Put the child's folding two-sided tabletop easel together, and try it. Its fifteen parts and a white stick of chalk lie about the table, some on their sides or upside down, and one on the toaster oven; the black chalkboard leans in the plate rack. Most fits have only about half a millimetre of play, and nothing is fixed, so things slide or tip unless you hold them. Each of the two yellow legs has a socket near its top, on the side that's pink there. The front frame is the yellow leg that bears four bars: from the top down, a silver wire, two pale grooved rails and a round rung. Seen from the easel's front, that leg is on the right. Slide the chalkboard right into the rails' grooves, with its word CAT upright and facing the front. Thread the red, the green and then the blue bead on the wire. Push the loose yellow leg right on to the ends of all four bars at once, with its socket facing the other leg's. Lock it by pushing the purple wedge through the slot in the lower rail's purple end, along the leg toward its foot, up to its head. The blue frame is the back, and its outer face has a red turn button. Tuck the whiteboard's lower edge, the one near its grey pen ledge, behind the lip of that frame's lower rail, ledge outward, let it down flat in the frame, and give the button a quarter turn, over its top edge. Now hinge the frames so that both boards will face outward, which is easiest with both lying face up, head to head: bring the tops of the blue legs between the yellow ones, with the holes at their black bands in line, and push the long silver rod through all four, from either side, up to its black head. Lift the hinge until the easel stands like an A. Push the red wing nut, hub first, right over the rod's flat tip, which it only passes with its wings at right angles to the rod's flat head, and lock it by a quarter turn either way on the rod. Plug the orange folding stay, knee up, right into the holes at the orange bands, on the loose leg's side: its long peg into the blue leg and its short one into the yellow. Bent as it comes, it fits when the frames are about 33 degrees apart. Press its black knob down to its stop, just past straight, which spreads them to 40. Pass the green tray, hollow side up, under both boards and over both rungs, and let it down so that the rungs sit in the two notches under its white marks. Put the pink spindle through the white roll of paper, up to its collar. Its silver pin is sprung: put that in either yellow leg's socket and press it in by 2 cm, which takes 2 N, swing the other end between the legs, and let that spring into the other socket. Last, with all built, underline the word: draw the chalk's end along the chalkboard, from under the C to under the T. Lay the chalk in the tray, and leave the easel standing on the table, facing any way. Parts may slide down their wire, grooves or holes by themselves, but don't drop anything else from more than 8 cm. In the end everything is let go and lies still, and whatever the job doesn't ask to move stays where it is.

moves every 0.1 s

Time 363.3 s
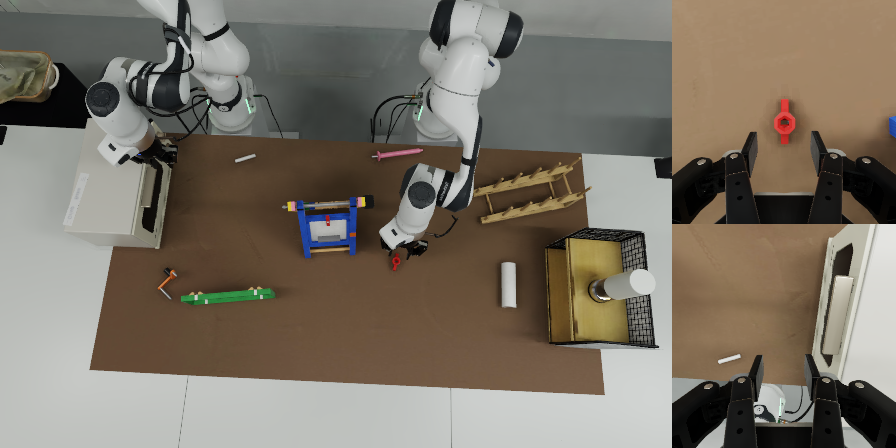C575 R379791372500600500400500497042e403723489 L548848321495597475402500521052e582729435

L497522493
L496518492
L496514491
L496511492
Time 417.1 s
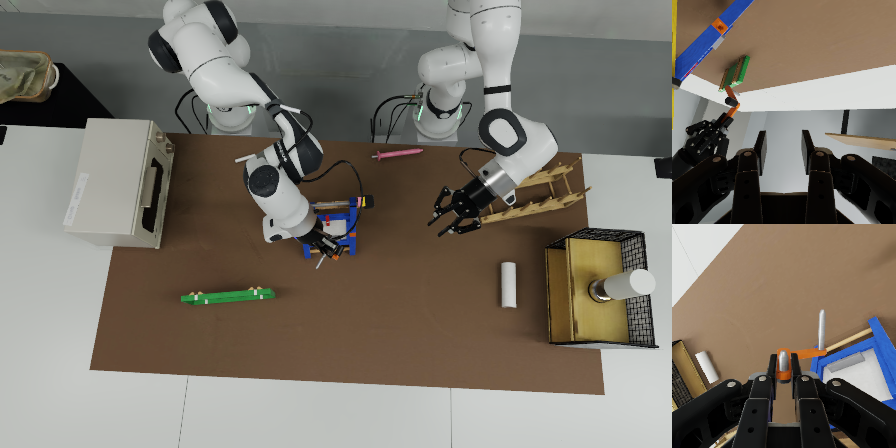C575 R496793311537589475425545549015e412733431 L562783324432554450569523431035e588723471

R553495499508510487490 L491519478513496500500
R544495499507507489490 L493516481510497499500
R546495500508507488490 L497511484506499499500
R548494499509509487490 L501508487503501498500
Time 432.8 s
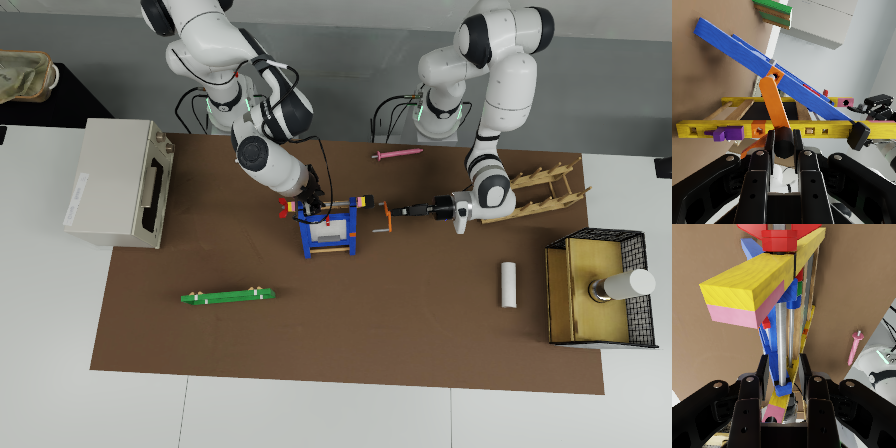C575 R489787346534594503493500600031e409724450 L541823348400502490501404471019e600730432

L499503506497501501490
L500501505
L500501504
L500501503
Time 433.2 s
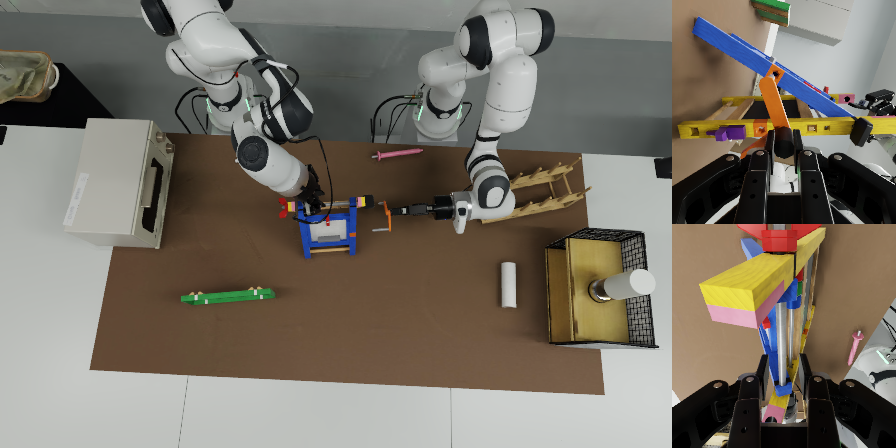C575 R489787346534594503493500600031e409724450 L541823349400501491501403474019e600730431

L500501503
L499501503
L499501503
L499500502
hold
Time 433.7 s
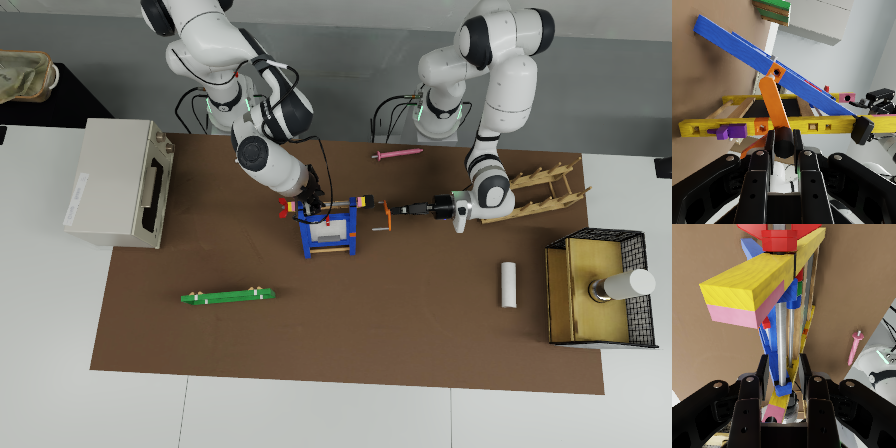C575 R489787346534594503493500600031e409724450 L541824350400501491501404474019e600730431

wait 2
R502507500
R504512500
R505516500
R506517499
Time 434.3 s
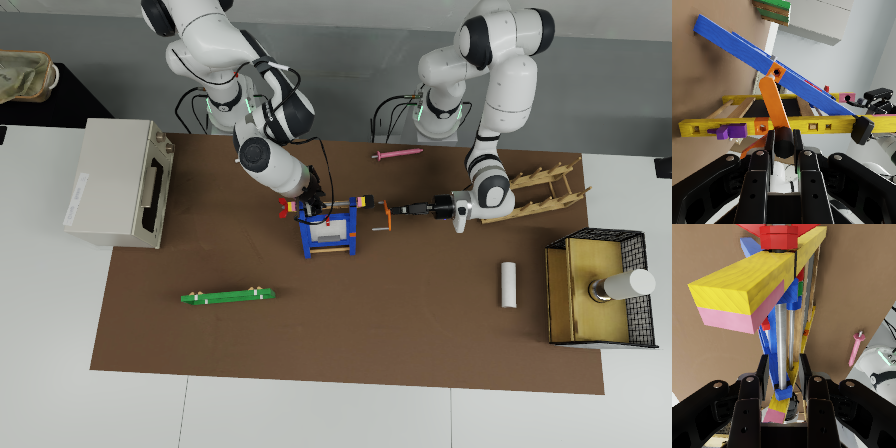C575 R490789346534594503493500600031e410724450 L541824350400501491501404474019e600730431

R505513499
R504511499
R504510500
R504511500
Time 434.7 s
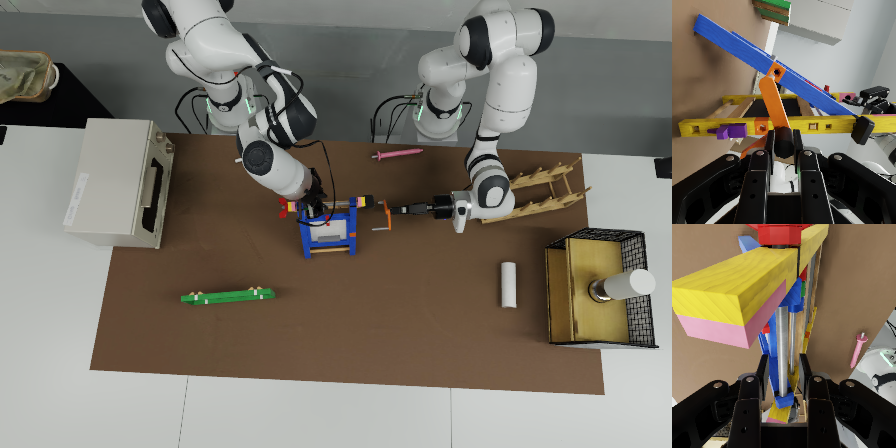C575 R491792346534594503493500600031e410725449 L541824350400501491501404474019e600730431

R504512500
R504511500
R503508500
R502505500
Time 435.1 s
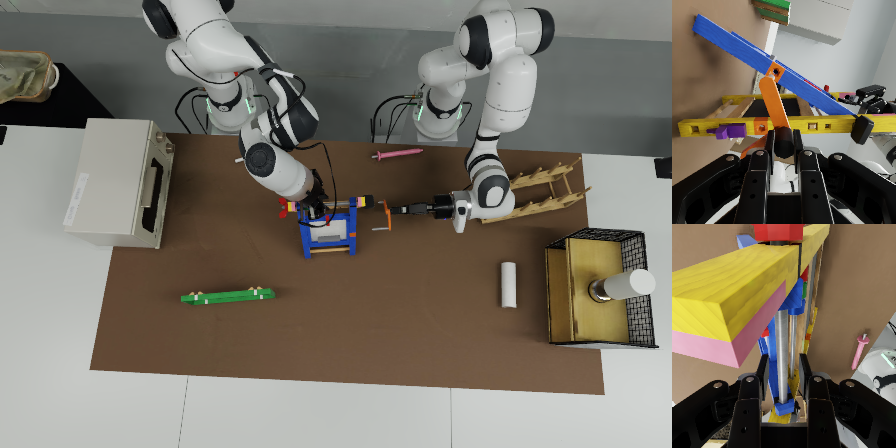C575 R492794346534594503493500600031e410725449 L541823350400501491501403474019e600730431

R502503500
R502502500
R502502500
R501502500
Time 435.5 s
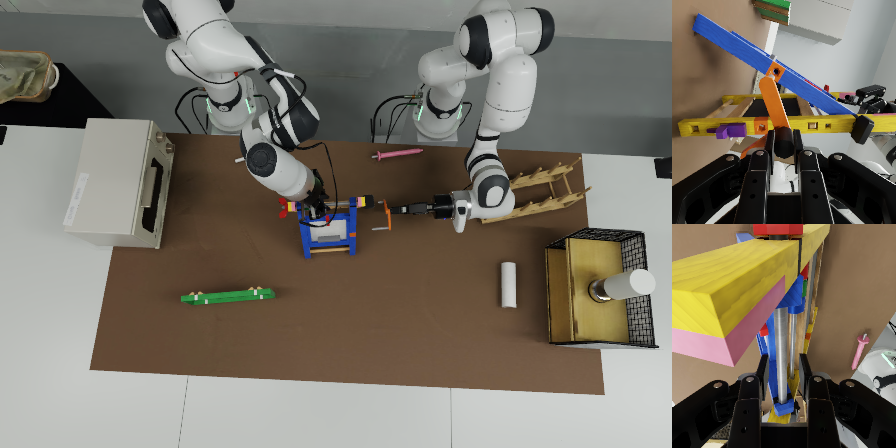C575 R492795346534594503493500600031e410725449 L541823350400501491501403474019e600730431

hold
R499501499
R498500499
R498500499
R498500499
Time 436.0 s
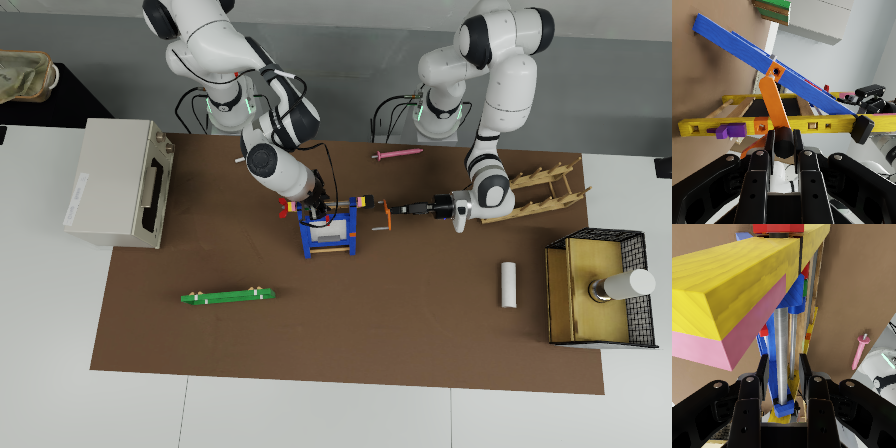C575 R493795346534594503493500600031e410725448 L541823350400501491501403474019e600730431

hold
R499500500500499500469
R500500500500499500469
R500500500500499500470
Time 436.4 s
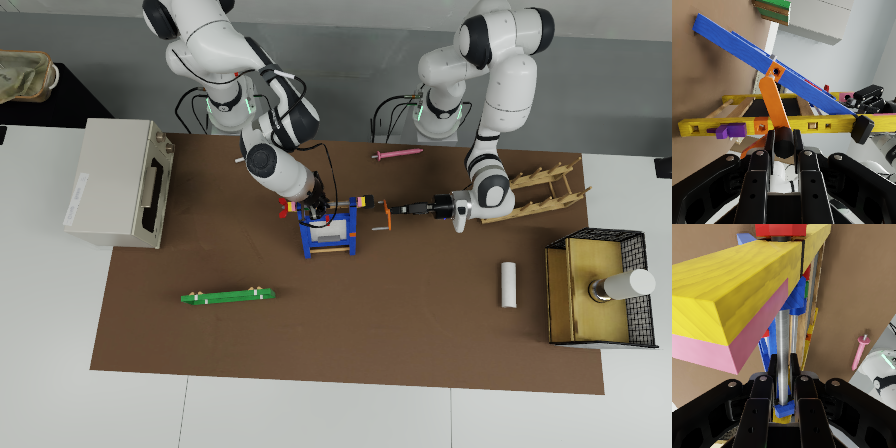C575 R492795346534594503493500600012e410725448 L541823350400501491501403474019e600730431

R500500500500499500486
R500500501500499500490
R500500501500500500490
R500500501500500500490
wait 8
L494501499
L488501499
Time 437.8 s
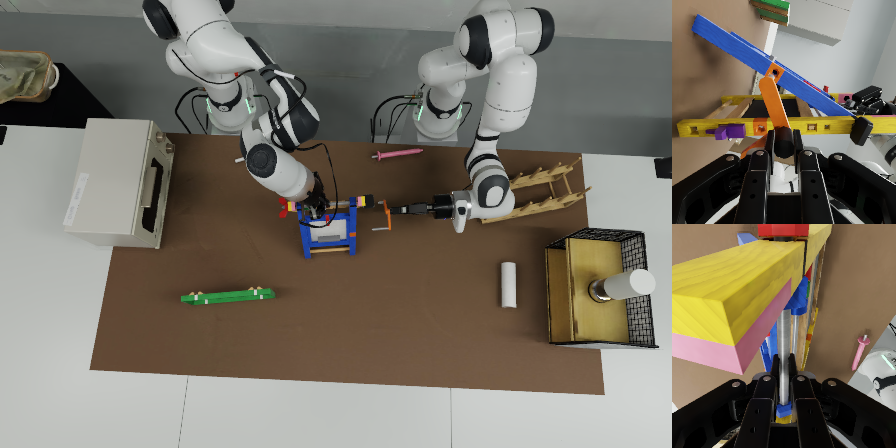C575 R492795346534594503492500600010e410725448 L540823350400501491502404474019e600730431

L482501499501499500490
L481501499
L484502500
L486501500
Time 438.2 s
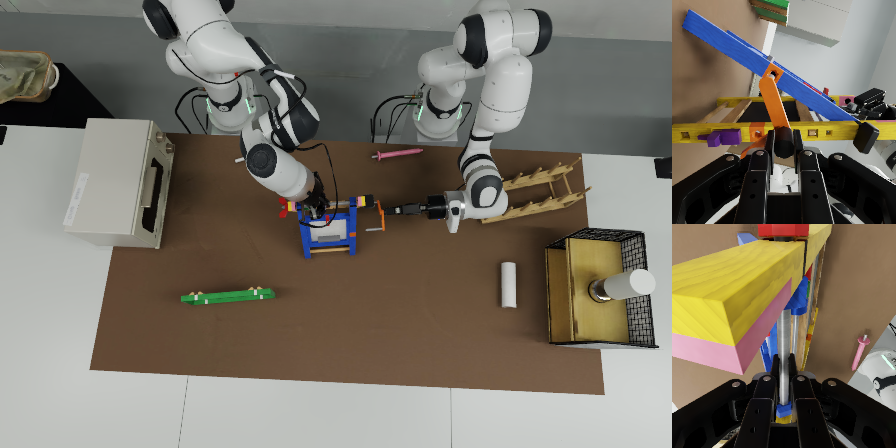C575 R492795346534594503492500600010e410725448 L535823349400500490503404473019e598730431

L489501500
L490501500
L489501500
L489502500
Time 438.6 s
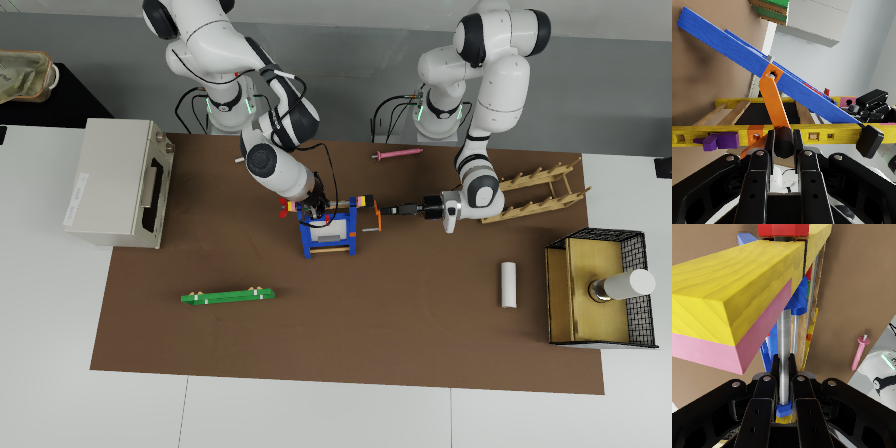C575 R492795346534594503492500600010e410725448 L533823349400500490503404473019e598730431

L489502500
L492502500
L495501500
L497501500
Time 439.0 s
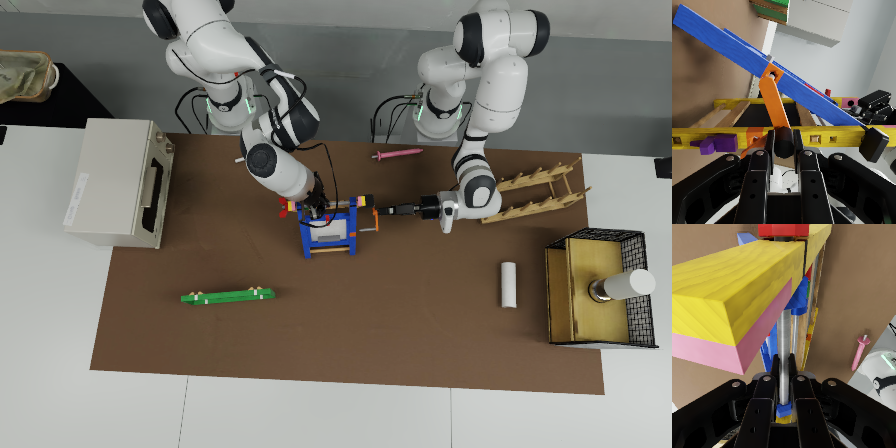C575 R492795346534594503492500600010e410725448 L531823349400500490502404473019e597730431

L498501500
L498501500
L498501500
L498501500
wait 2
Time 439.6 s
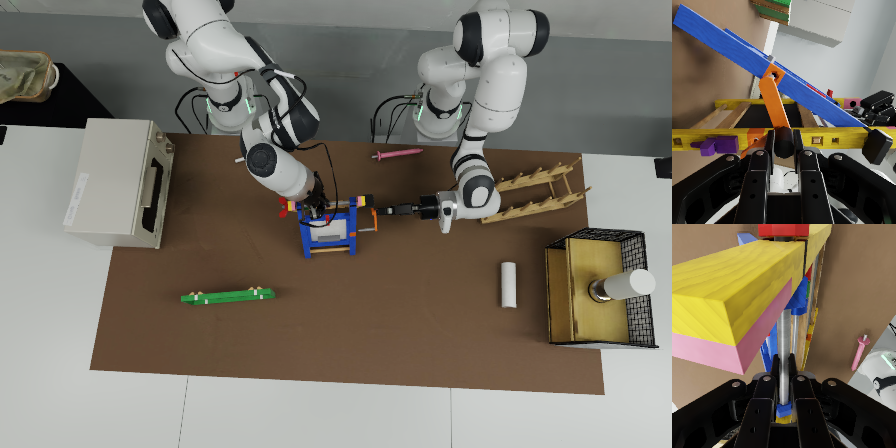C575 R492795346534594502492500600010e410725449 L530823349400501490501404473019e597730431

hold
hold
hold
hold
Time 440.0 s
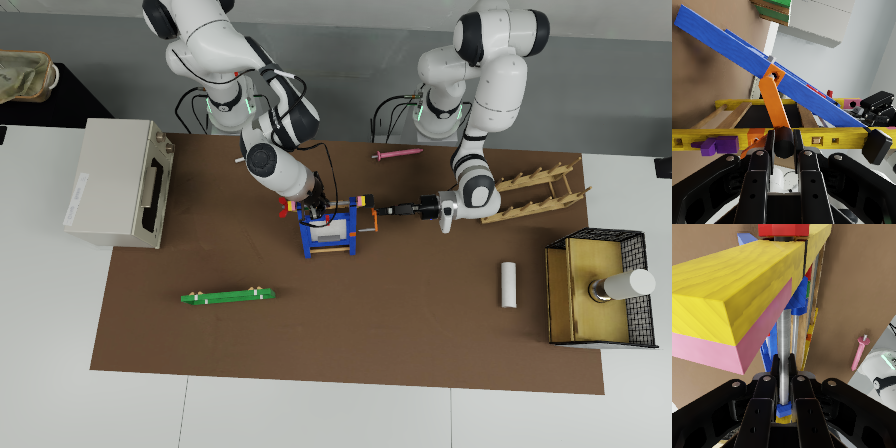C575 R492795346534594502492500600010e410725449 L530823349400501490502404473019e597730431

hold
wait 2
L497501501499502500490
L494501501498503500490
L493502501498503500490
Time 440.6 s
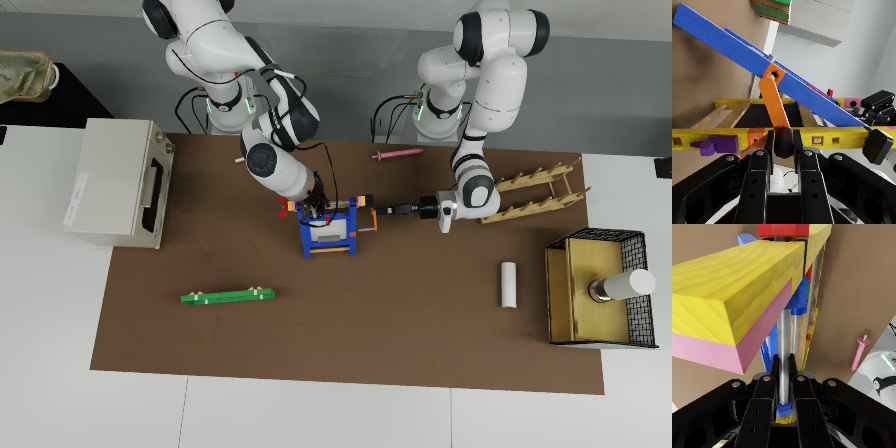C575 R492795346534594502492500600010e410725449 L530823349400501491502404473019e597730431

L495502500498503500490
L497502499498502500490
L499502498
L499502498
L499502498
L499502498
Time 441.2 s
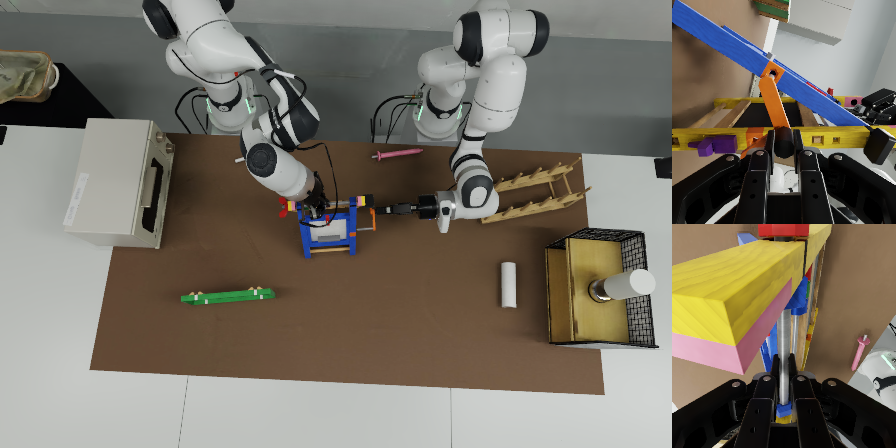C575 R492795346534594502492500600010e410725449 L529823350400501491501404474019e597730431

L499503499
L499504500
L499504501
L499503501
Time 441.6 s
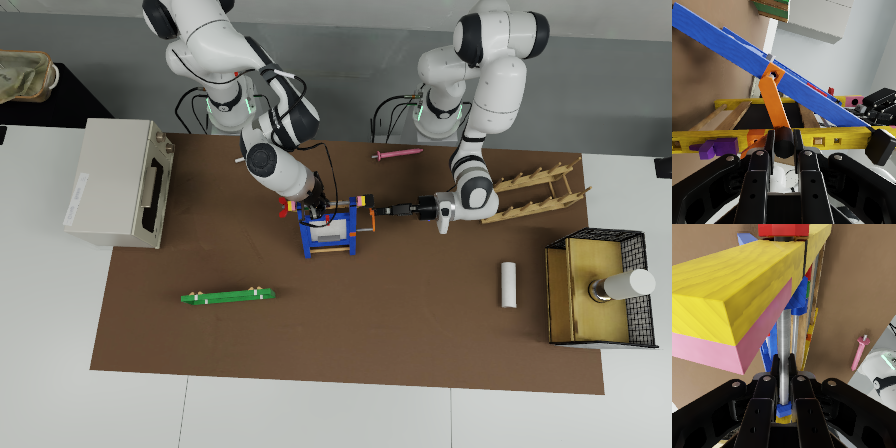C575 R492795346534594502492500600010e410725449 L529824349400501492501403475019e597730430

hold
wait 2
L501499501
hold
hold
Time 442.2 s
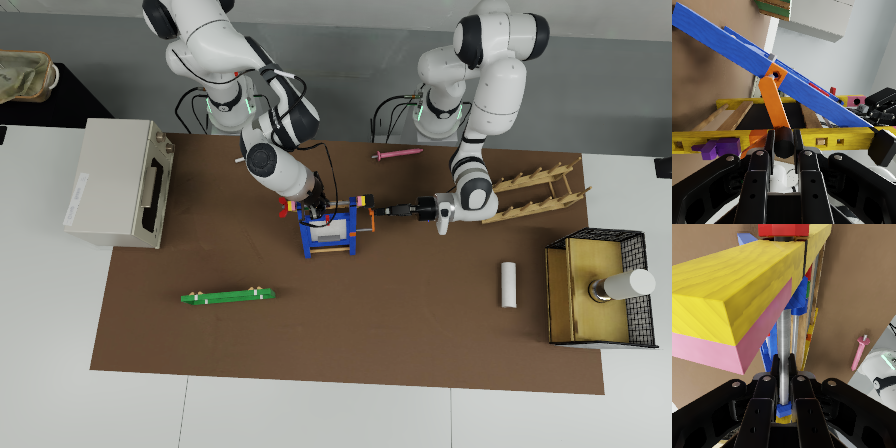C575 R492795346534594502492500600010e410725449 L529824349400501493501403475019e597731430

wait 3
L501498501
L499498501
L496497501
L494497501
L493497500
L492497500
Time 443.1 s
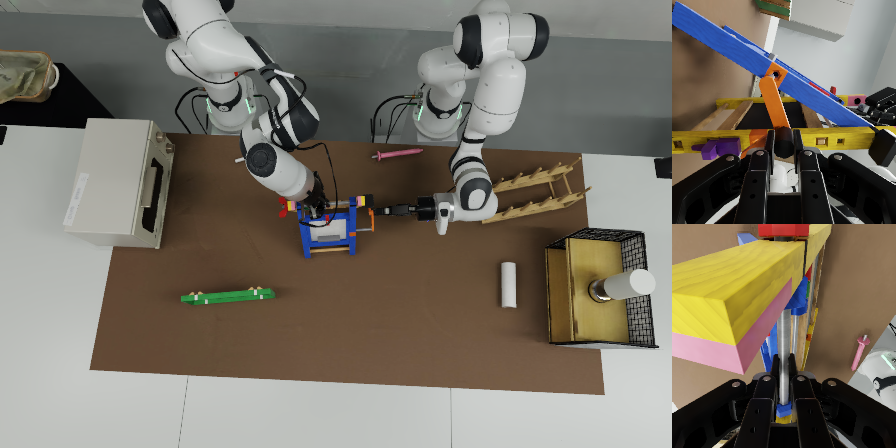C575 R492795346534594502492500600010e410725449 L528824349400501493501403475019e597731429

L490497499
L491497499
L493498498
L493498498
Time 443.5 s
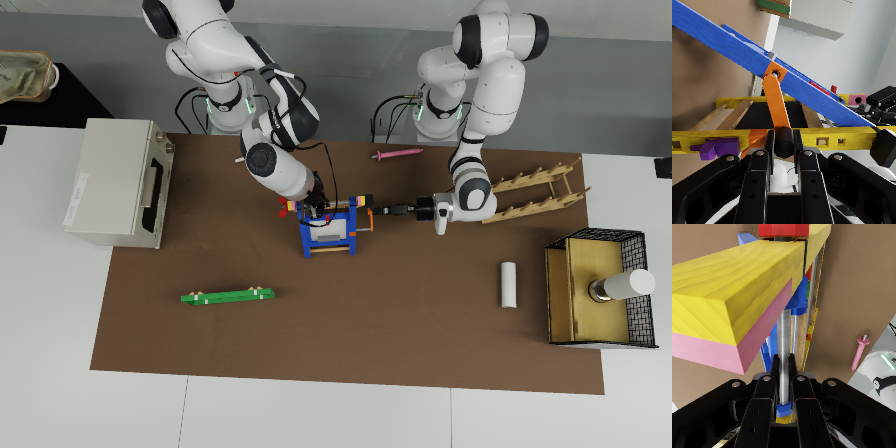C575 R492795346534594502492500600010e410725449 L527824350400501494501403475019e596731429

L494498498
L494498498
L494498498
L494498498
L495499499
L497499499
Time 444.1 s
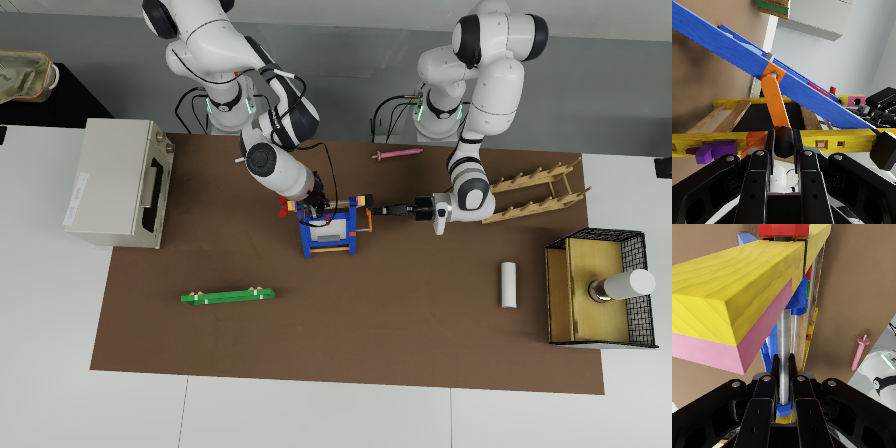C575 R492795346534594502492500600010e410725449 L526824349400500493501403475019e596731429

hold
hold
hold
L500500500503500500490
L501500500506499500490
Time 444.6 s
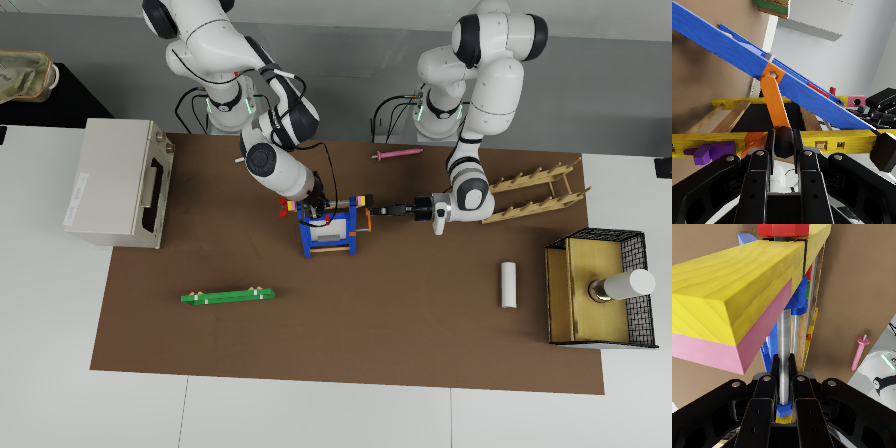C575 R492795346534594502493500600010e410725449 L526823349400500493501404474019e596731430

L501501500508500500490
L502501501510500500490
L503501501507500500490
L503501501504500500490
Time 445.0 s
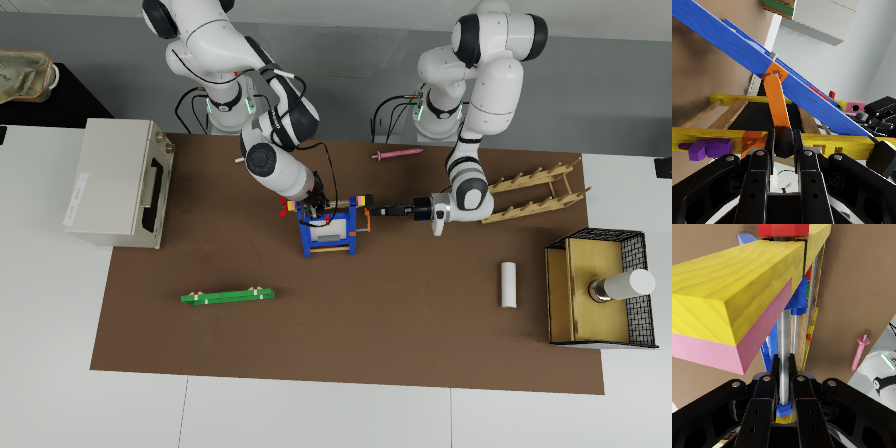C575 R492795346534594502493500600010e410725449 L525823349400501493502406467019e596731430

L503501501
L503501501
L503501501
L503501501
L503501501
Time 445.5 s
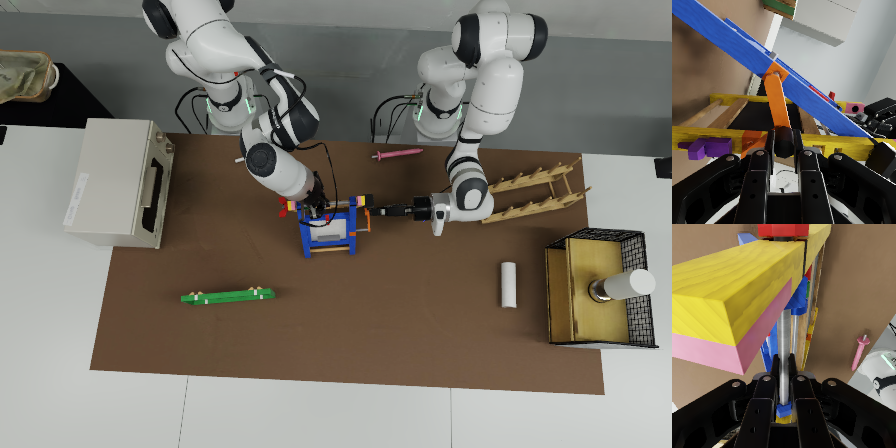C575 R492795346534594502493500600010e410725449 L525823349400501493502406466019e596731430

L503501501
L503501501
L503501501
L503501501
L503501501
L503501501
L502501500
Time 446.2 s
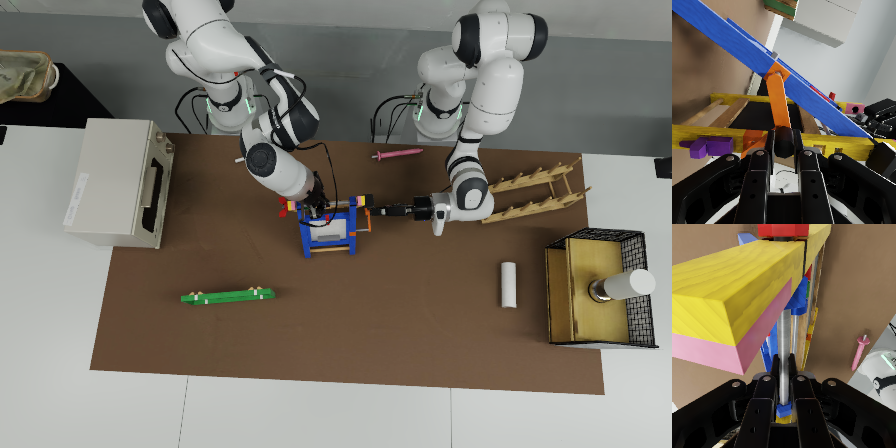C575 R492795346534594502493500600010e410725449 L525824349400501493502406465019e596731430

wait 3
L499499499
L497499499
L494499499
L492499498
L490499498
L488499498
L489499498
L489499498
L489499498
L489499498
L489499498
L490499498
L492500499
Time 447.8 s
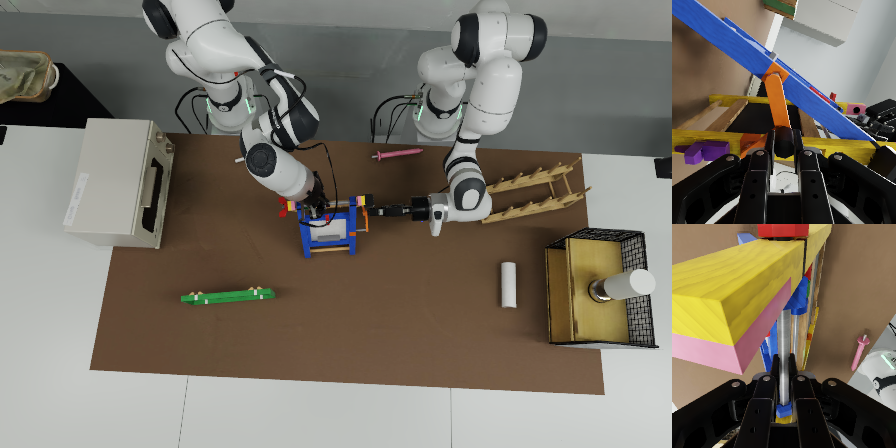C575 R492795346534594503492500600010e410725449 L523823349400501493501406465019e595731430

L496501500
hold
L504501500
L504501500
L504501500
L504501500
L504501500
L504501500
L504501500
L504500500
L503500500
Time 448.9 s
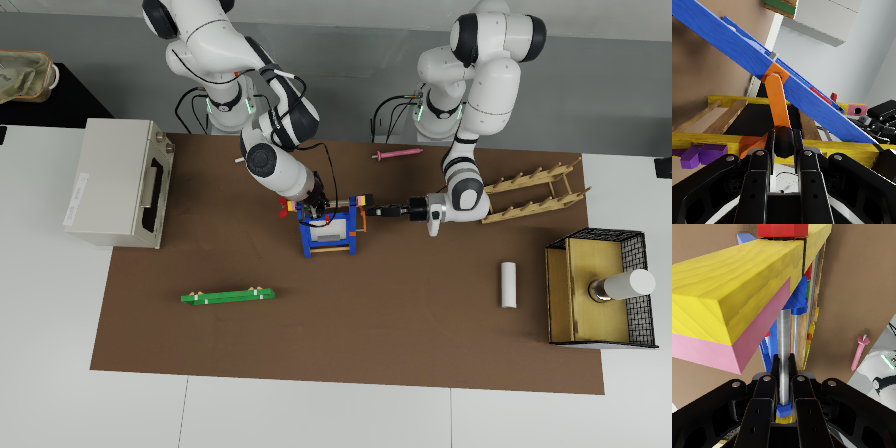C575 R492795346534594503492500600010e410725449 L522823349400501493502406465019e595731429

L503500500
L502500500
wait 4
L498500500
L495500500501500500490
L492500500
L490500500502500500490
L490500500
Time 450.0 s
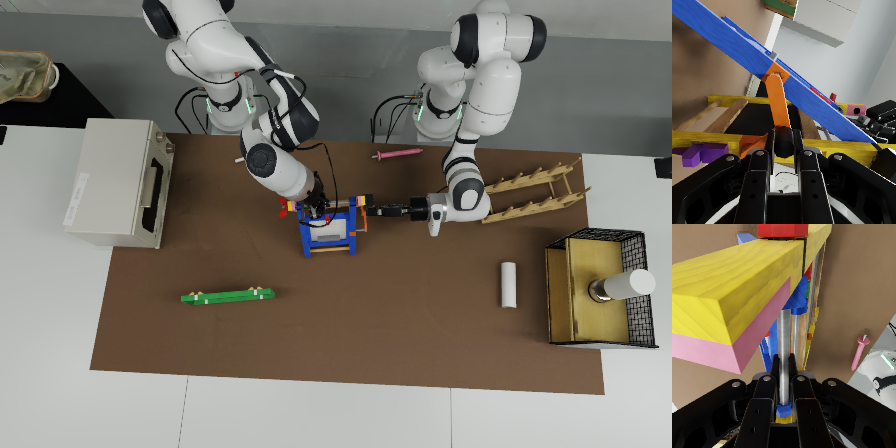C575 R492795346534594503493500600010e410725449 L523823349400501493502406465019e595731429

L490500500
L490500500
L490500500
L490500500
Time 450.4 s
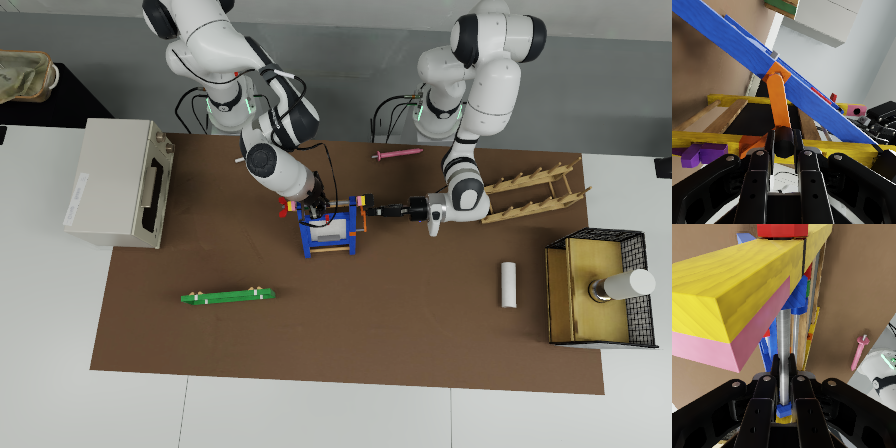C575 R492795346534594503492500600010e410725449 L522823349400500493502407464019e595731429

L491500500
L494500500
L495500500
L495500500
L495500500
L495499500
L495499500
L495499500
L495499500
L495499500
L495499500
L495499500
R500502499 L496504500504499500490
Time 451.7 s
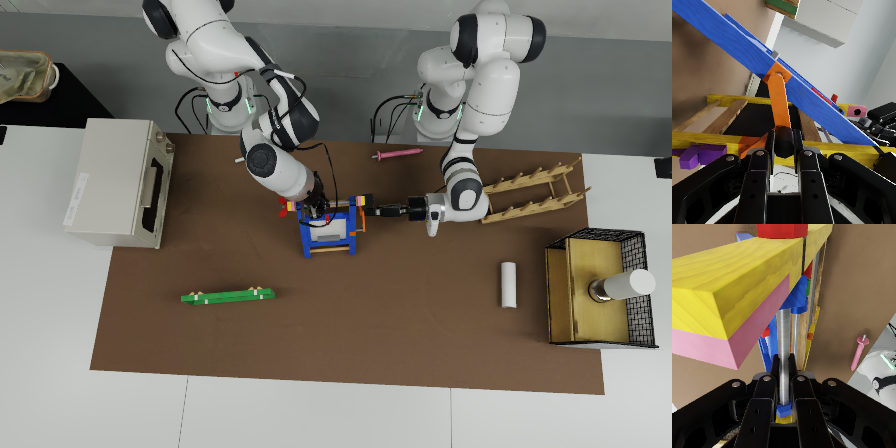C575 R492795346534594503492500600010e410725449 L521824349400501493502407463019e595731429

R500504500 L497508501509499500490
R500504500 L497509501512499500490
R500505500 L497510501514499501490
R500505500 L497511500514499501490
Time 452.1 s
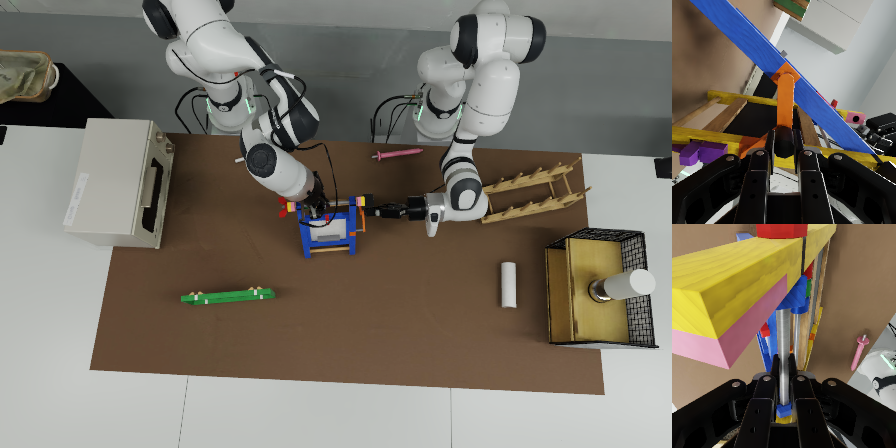C575 R492795346534594503492500600010e410725449 L521825349400501493503412452019e595731429

R500505500 L497512499515500501490
R500505500 L497512499515500501490
R500506500 L498513498514500501490
R500506500 L498513498514500501490
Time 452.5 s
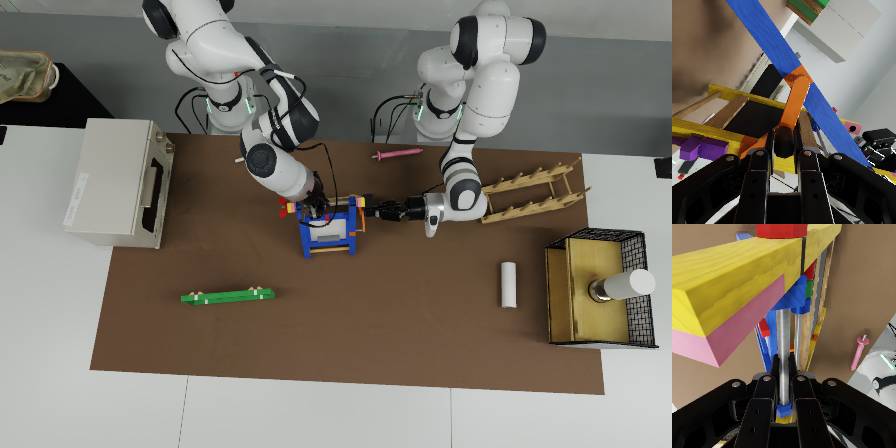C575 R492795346534594503493500600010e410725449 L521826350400501493504420440019e595731428

R500506500 L498514497514500501490
R500506500 L498514497514500501490
R500506500 L498514497514500501490
R500506500 L498515496514500501490
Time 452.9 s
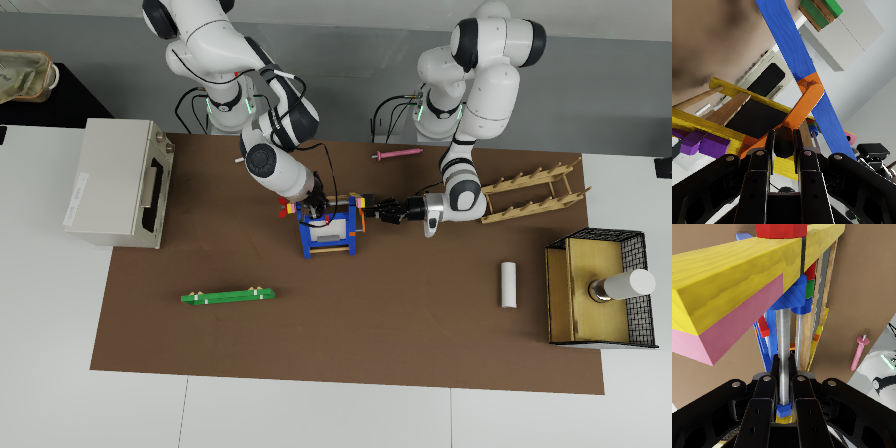C575 R492795346534594503493500600010e410725449 L521828350400501493505431428019e595732427

R500506500 L498515496514500501490
R500506501 L498515495514500502490
R500506501 L498514495513500502490
R501506501 L498515495513500501490
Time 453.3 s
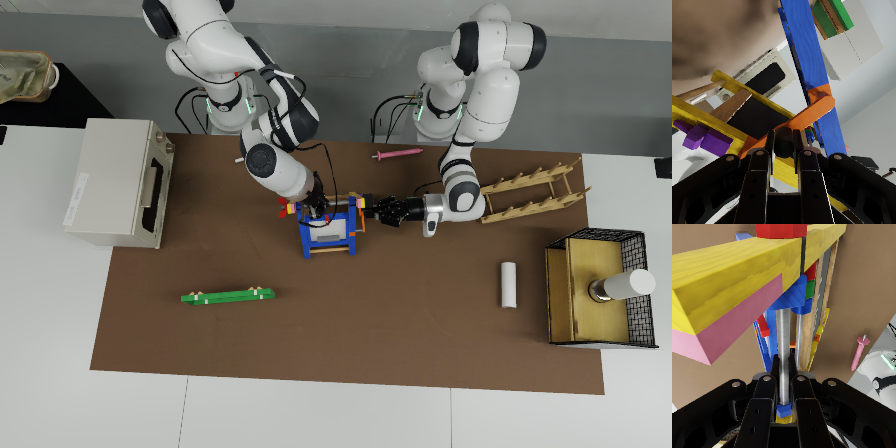C575 R492795346534594503493500600010e410725449 L521830350400500492506443418019e596733425

R501506501 L498516495513500501490
R501506501 L498513495509501501490
R501505501 L499511495504501500490
R501505501 L499511495
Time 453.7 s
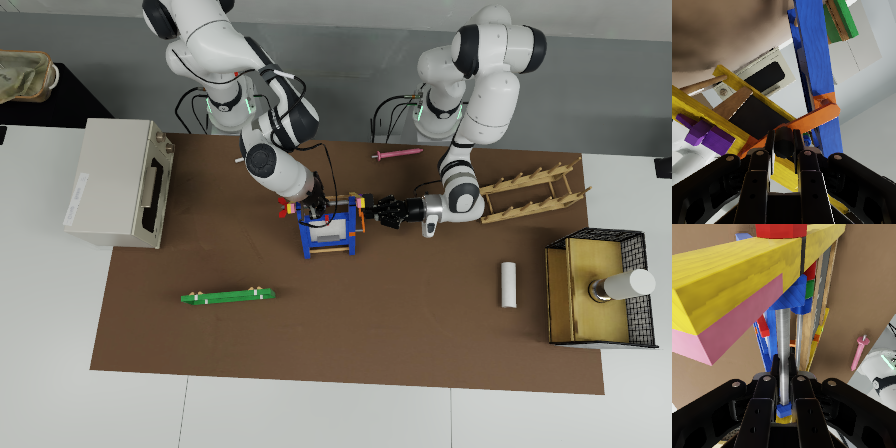C575 R492795346534594503493500600010e410725449 L521831350400500492507449414019e596734424

R501505501 L499510495
R501505501 L499510495
R501505501 L499510495
R501505501 L499510495
R501506501 L499510495
R501505501 L499510495
R501505501 L499510495
R501505501 L499510495
R501505501 L499510495
R501505501 L499510495
R501505501 L499510495
R501505501 L499510495
R500505502 L499510496
R500505504 L498509498
R500505505 L498508499
R500505506 L498508501
R500505508 L498507502
R500505509 L498507503
R500505511 L498506505
R499505512 L498506506
